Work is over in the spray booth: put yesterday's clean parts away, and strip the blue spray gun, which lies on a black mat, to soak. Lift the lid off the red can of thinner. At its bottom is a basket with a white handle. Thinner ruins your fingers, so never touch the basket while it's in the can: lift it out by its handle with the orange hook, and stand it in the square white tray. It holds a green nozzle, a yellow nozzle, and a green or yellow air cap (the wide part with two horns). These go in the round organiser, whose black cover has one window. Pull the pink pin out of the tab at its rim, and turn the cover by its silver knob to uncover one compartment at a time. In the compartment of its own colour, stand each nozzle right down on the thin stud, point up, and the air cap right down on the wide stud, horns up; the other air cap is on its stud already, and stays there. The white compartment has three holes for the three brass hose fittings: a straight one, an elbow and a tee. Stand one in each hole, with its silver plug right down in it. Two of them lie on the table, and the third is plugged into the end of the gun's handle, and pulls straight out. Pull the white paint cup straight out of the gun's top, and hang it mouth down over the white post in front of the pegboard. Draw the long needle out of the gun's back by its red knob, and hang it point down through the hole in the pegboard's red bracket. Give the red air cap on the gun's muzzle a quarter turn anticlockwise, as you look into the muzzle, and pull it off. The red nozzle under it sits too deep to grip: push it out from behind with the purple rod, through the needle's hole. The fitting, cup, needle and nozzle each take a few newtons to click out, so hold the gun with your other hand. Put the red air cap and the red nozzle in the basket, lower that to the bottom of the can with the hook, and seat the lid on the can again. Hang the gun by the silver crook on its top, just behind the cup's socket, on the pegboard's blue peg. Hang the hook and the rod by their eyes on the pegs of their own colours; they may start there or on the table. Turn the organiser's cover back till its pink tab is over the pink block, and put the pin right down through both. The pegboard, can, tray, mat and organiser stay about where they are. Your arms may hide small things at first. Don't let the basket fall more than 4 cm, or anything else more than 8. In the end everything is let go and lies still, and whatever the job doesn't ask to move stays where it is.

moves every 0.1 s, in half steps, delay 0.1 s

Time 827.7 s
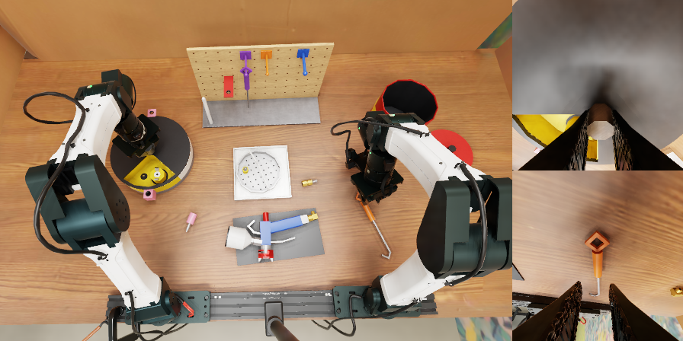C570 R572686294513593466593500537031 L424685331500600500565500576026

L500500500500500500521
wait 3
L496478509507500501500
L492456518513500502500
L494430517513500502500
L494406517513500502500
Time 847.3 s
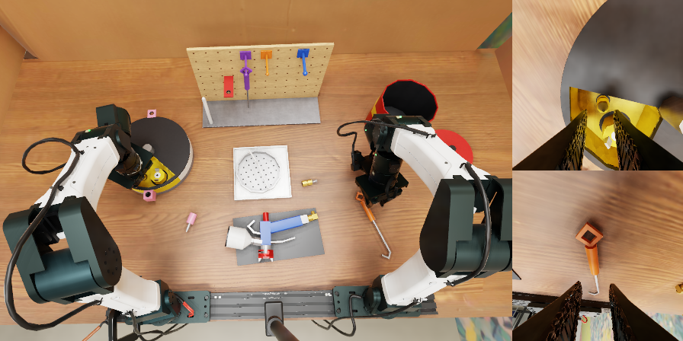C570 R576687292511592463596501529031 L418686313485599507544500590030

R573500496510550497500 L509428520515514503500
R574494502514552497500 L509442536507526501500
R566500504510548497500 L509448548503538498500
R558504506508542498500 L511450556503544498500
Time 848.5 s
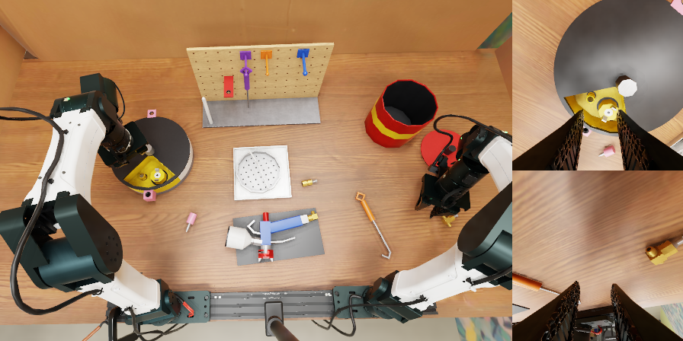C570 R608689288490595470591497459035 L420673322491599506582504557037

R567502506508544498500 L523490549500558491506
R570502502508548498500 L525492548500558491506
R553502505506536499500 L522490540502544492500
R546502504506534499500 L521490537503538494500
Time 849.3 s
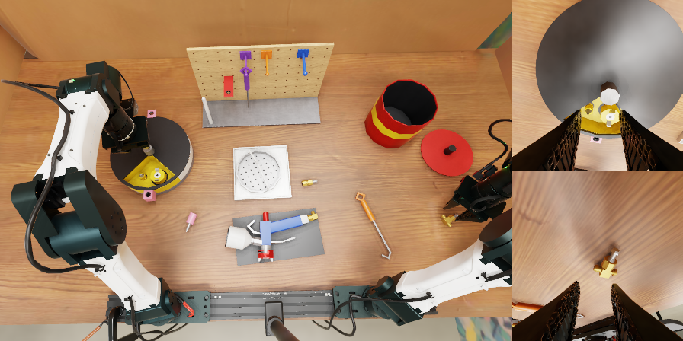C570 R625690286483597481570498429035 L421675328496600501597504522042

R527494508505518497500 L517496522503518494500
R526492510505516497500 L516498521502516492500
R525492507505516497500 L516500521502516492500
R524492505505516497500 L516500521503516494500
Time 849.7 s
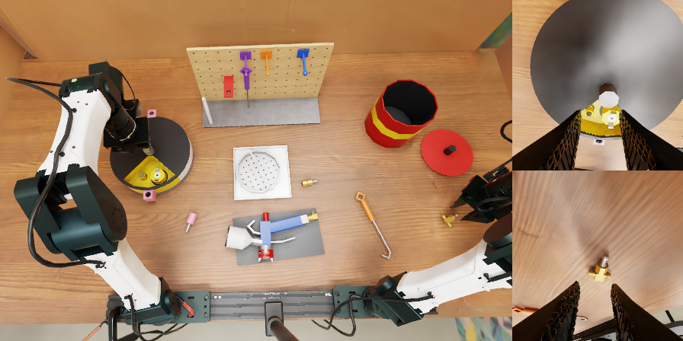C570 R628689287483597484564499424035 L422676328497600499599503516042

R524492505505516497500 L516498521503514494500
R522492506505512497500 L515496519503512494500
R518494508504510500500 L514494522505510493500
R515496506504508500500 L514492522506508494500
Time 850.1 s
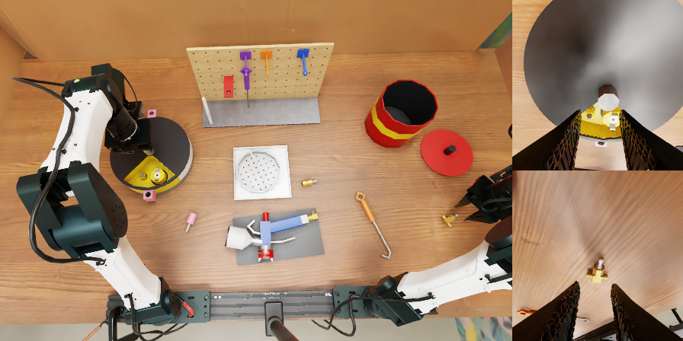C570 R630688287484598487560499420035 L422678328497600497599503512042

R512498505503506501500 L514488522506506494500
R509500504 L514488522506506494500
R509498504 L514488522508506493500
R509500504 L514488522508506493500
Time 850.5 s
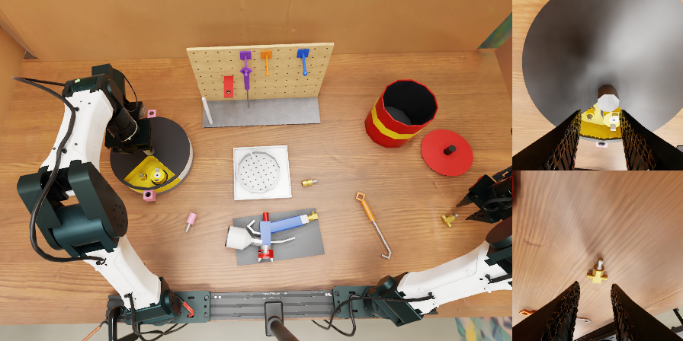C570 R631688287484598488560500420035 L422678328498600497599503511042

R506500503 L514490517506504494500
L511492512
L506498506
hold
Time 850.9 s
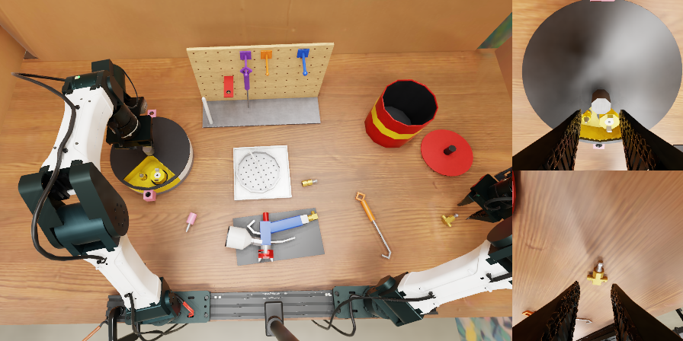C570 R632688288483598488558500419035 L423677331500600500600500509042

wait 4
R494506494498500501500
R487512489496500505500
R484516484496510505500
R482520480496522505500
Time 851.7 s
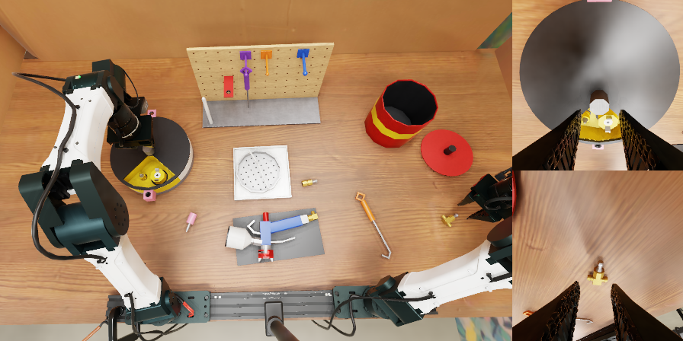C570 R632688288483598488558500418035 L424677331500600500600500508042

R478530478496526505500 L501508493496500500500
R478536480496526505500 L501516486493500499500
R476540486497518504500 L502532487
R477540488497510504500 L502542487
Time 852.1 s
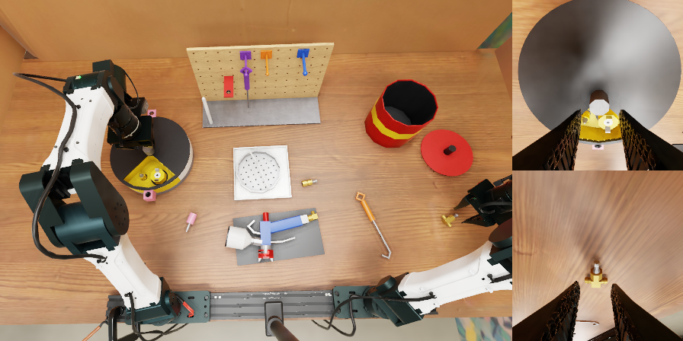C570 R631691286481597489548500412035 L424677331501600499600499508042

R477536488497504504500 L503546485
R478534489497502504495 L504546482493500499494
R480534488496500505495 L504542482495500498494
R479532487496500505500 L504538482
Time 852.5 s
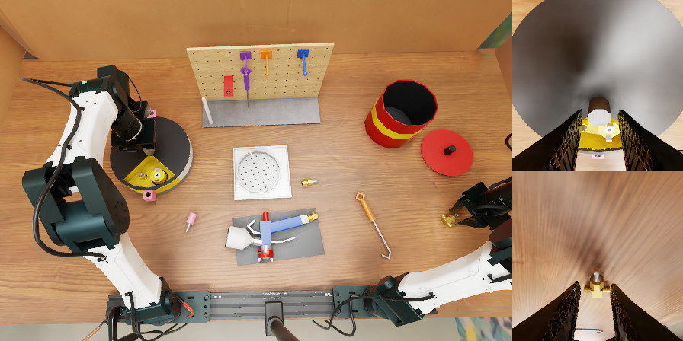C570 R630695285481598490545500411033 L424682331501600499600499508039

R480530488 L504532482493500499500
R484520493497498504500 L503522489496500500500
R492512498498498501500 L500514496498500501500
R497508502500498500500 L500508500500500500500
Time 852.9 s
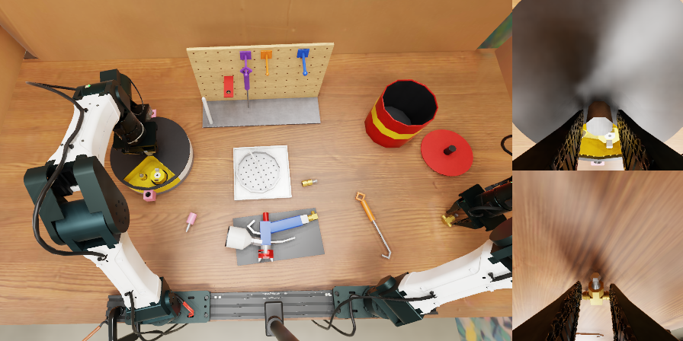C570 R629697285480597490545500411031 L424684331501600499600499508037

R497506502 L499508498
R497506502 L501508497
R497506502 L499506498
R497506502 L500506500
R497506502 L502506499
R497506499 L500506500
